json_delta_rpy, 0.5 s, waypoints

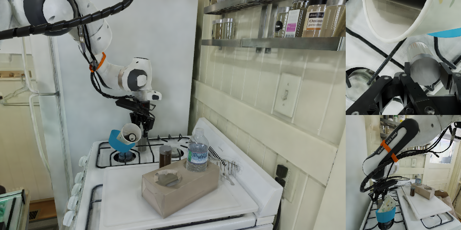R 558 345 91, 1 0 -100, -42 91 0, 43. Camera 253 -545 510, 44 84 -32, 89 -45 5

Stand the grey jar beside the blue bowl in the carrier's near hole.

{"arm": {"position": {"x": -3.2, "y": -14.4, "z": 164.7}, "rotation": {"roll": 0.0, "pitch": 0.3, "yaw": -3.9}, "grip": 0.04}}
